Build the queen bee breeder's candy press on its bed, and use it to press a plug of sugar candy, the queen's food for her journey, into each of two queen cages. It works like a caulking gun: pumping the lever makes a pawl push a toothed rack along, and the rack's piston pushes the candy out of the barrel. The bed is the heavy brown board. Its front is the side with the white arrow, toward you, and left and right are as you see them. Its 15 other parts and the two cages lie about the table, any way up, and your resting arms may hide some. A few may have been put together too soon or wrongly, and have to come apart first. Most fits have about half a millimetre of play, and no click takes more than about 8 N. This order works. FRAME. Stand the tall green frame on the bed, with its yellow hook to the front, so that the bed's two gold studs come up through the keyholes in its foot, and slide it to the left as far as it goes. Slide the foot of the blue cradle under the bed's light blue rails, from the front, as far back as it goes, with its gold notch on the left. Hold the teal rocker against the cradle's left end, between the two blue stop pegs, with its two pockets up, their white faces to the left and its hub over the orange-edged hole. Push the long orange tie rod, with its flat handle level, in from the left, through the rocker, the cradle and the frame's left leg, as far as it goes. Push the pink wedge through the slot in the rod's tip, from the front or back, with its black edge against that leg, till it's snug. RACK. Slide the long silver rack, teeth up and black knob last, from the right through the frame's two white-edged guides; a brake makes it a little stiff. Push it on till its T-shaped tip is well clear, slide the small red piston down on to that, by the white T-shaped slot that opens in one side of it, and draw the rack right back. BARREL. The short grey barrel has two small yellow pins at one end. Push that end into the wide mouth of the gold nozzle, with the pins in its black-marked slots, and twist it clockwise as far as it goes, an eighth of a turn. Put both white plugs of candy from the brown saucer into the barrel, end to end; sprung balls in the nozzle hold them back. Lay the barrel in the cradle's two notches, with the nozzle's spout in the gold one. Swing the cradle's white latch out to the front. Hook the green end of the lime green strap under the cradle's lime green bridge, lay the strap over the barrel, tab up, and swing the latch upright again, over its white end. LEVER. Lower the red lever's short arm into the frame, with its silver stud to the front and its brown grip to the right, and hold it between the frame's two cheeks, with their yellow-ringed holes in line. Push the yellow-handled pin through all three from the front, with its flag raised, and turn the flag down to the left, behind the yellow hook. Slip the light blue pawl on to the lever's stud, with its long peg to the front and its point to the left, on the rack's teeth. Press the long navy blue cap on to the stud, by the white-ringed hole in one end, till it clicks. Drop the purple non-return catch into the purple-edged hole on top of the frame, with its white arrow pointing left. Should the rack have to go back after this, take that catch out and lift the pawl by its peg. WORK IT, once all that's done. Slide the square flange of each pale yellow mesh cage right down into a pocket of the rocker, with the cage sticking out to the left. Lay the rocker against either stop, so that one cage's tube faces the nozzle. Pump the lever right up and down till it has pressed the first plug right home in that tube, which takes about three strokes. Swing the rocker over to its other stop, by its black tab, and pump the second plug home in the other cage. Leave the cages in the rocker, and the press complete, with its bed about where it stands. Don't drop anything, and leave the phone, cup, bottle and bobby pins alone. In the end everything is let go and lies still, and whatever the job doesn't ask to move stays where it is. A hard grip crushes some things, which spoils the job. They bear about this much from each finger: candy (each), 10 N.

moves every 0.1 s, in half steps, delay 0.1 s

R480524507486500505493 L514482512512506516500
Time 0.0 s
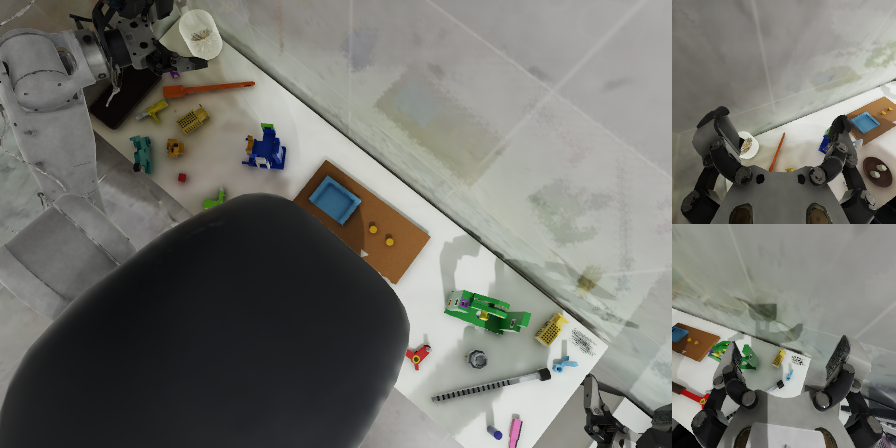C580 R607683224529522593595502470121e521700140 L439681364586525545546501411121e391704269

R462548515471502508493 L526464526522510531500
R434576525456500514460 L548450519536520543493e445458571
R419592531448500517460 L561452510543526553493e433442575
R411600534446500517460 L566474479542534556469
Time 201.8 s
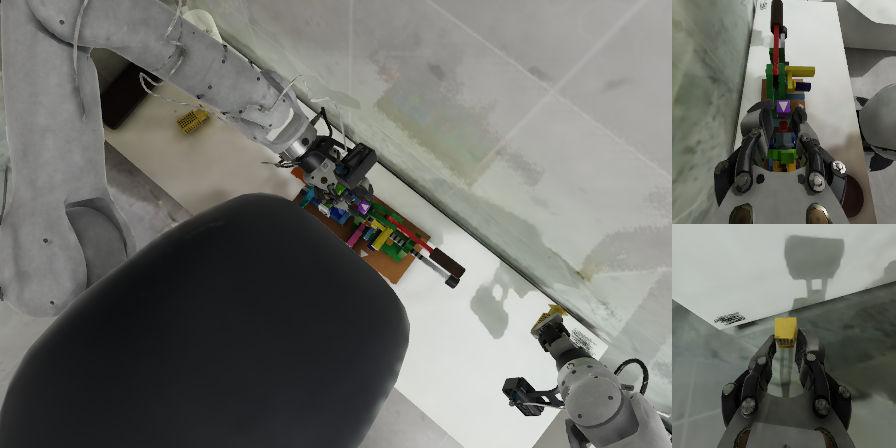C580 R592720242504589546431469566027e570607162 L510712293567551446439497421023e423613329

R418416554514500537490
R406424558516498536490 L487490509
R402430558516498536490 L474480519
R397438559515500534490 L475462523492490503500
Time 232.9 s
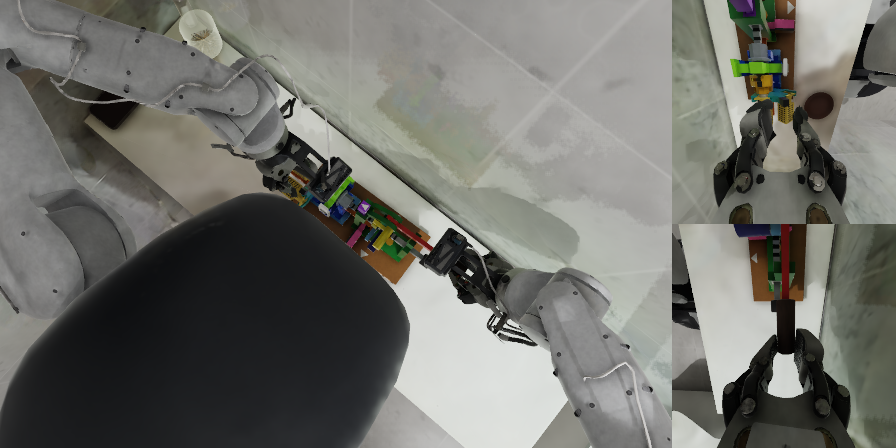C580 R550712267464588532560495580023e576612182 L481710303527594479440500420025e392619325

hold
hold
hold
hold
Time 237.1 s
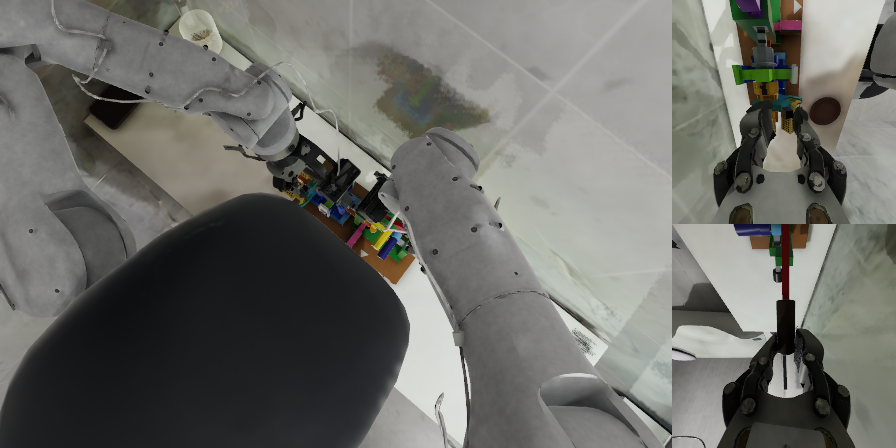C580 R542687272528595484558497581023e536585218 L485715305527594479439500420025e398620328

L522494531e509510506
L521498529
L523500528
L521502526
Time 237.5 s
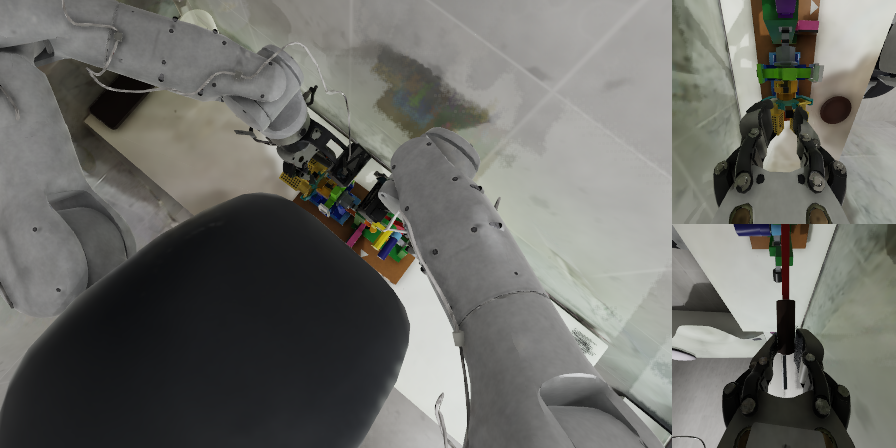C580 R542687272528595484558497581023e536585218 L489714311527594480440500420025e401620329

L519504523
L516506518
L512506513
L510506510
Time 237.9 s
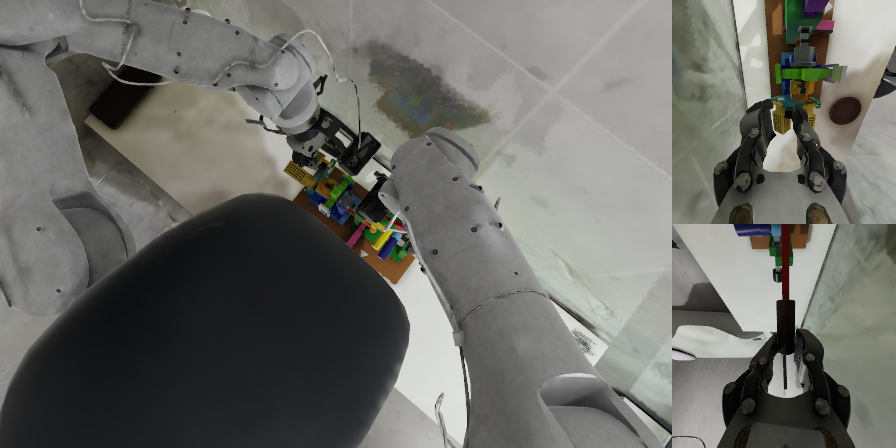C580 R542687272528595484558497581023e536585218 L493715315527594480440500420025e405620330

L510506510
L508504511
L508504511
L506504505
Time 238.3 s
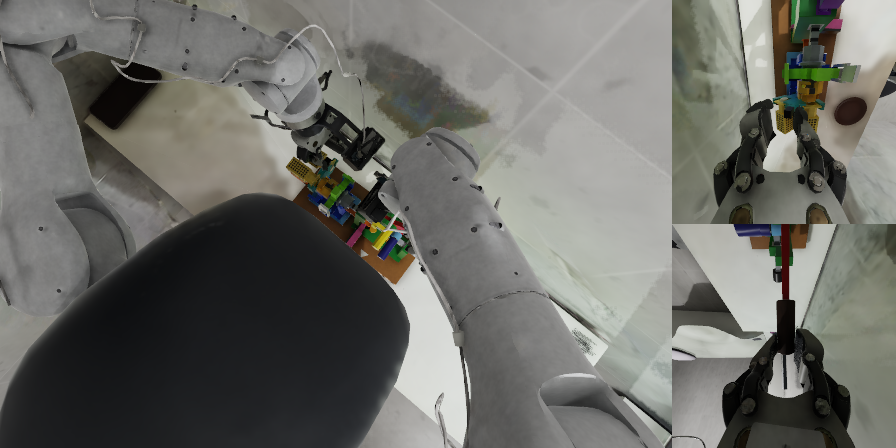C580 R542687272528595484558497581023e536585218 L494716318527594480440500420025e407621330

Le497510502
Le496510501
hold
hold
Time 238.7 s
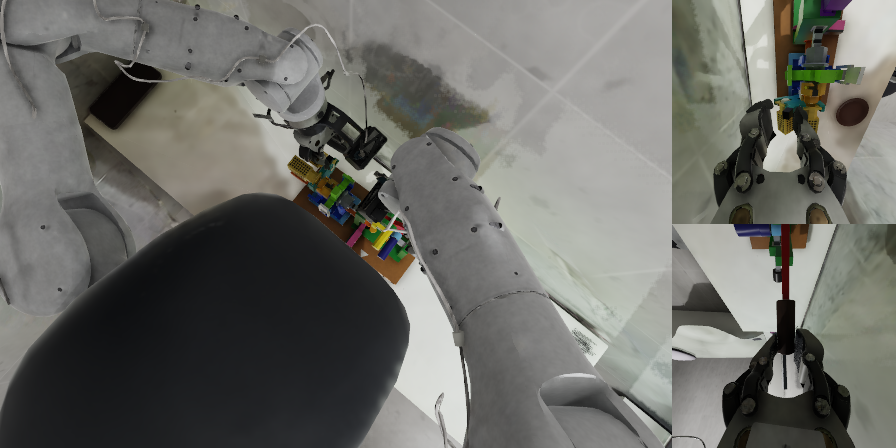C580 R542687272528595484558497581023e536585218 L495716318527594479440500420025e407622330

hold
L492482503
L485464503
L464450511499508496500
L443444516500516493500
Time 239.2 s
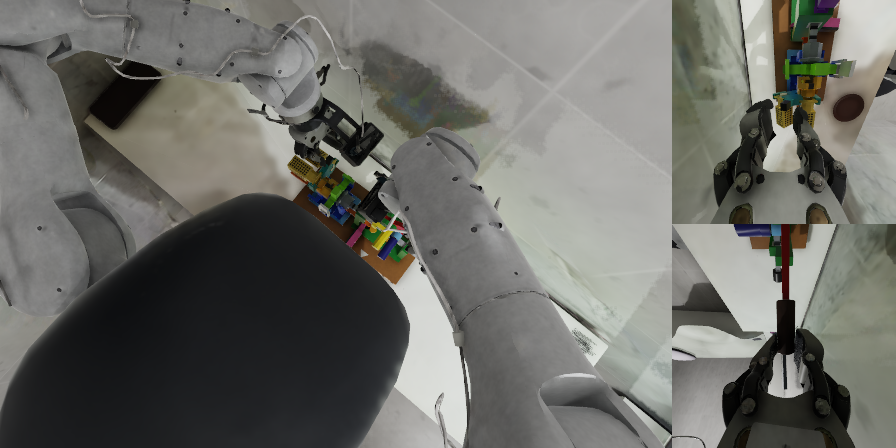C580 R542687272528595484558497581023e537585217 L492712318527594479438500421025e402621329

R508512494507500510490 L412464521500512493500
R516524488515500521490 L391486519498510494500
R519532482518502529490 L396502513495504496500e389558449
R519534482519502530490 L411504510495500496500e411556448
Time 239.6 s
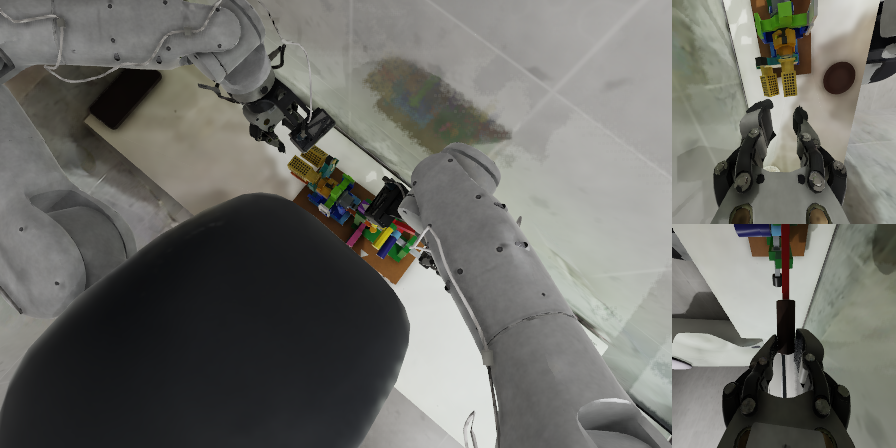C580 R544690271519598491558496581023e543586212 L473706323528593475431501427025e382626322

R517538483521502529490 L442504505
R513540483521502529490 L468502503
R511542485518502529490 L478502501499500498500
R509542486518502529490 L477500502
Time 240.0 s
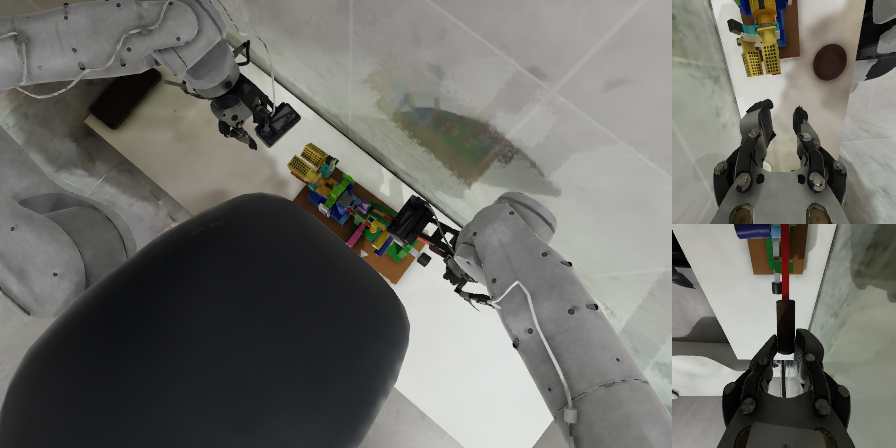C580 R547697268499600506559495581023e558591200 L462707324529592474432501427025e371631315

R506544488519502530490 L471498504495500496500
R505544489519502530490 L461498508496498495500e498414477
R503544490519502530490 L446498517495492496500e486424463
R500546493519502530490 L440498519494486495500e481432457
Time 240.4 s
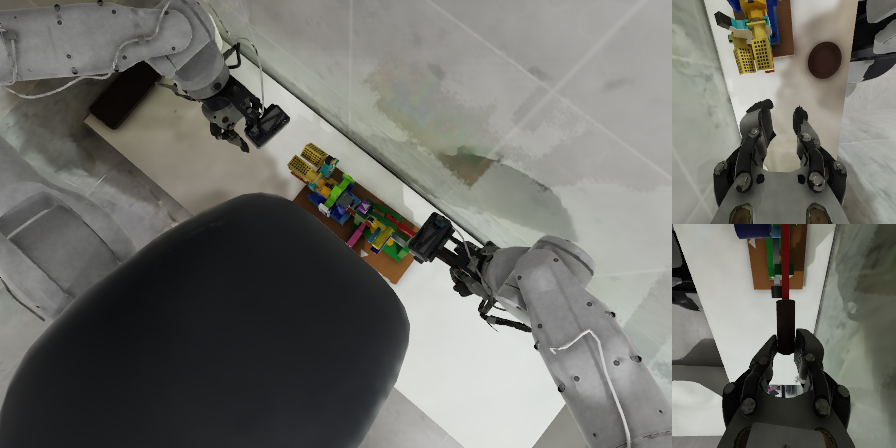C580 R549705267479596521559495580023e570602189 L458708323531591471432500427025e370624313

R498542494517502527490 L461496514498490497500e492452471
R496538495515502524490 L484498509
R498524497508502514490
R496512495500502507490e509520491 Le506488501
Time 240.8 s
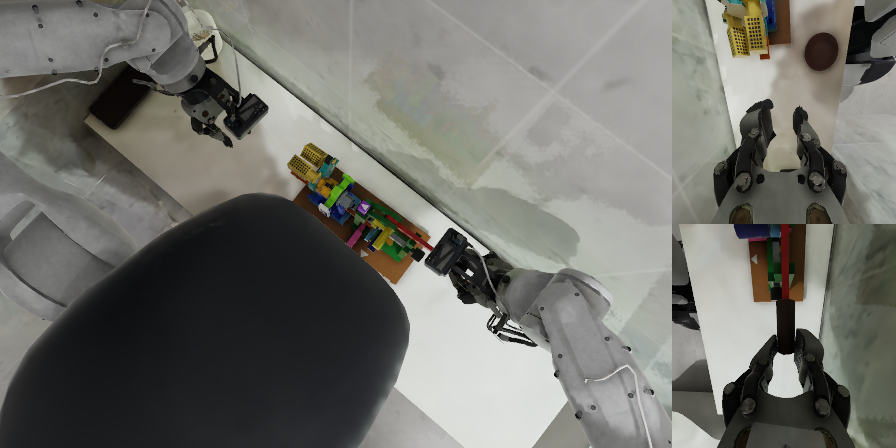C580 R550712267464588532560495580023e577613181 L451708325534590471435500424025e369616308

R496504498e505510496 Le506488501
R496504498
R496504498
R496504498
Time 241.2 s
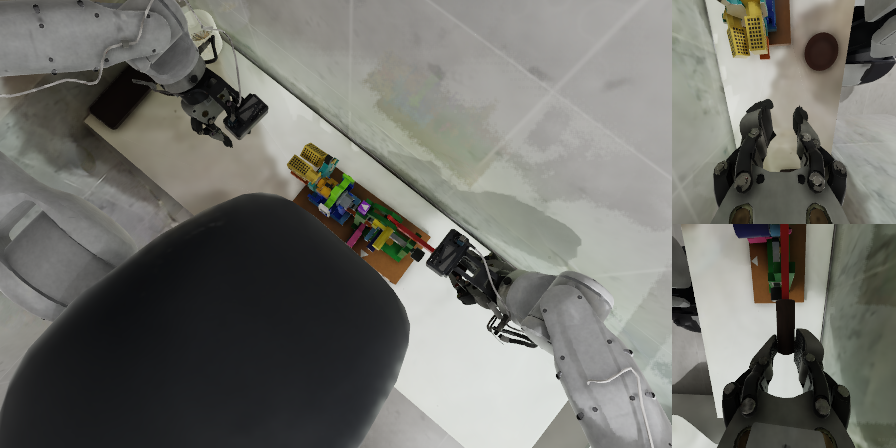C580 R550713267463587533561496579023e578615180 L451708325534590471435500424025e369615308

R496504498
R496504498
R496504498
R496502498
R496502498
R496502498
R496502498
R496502498500500500514
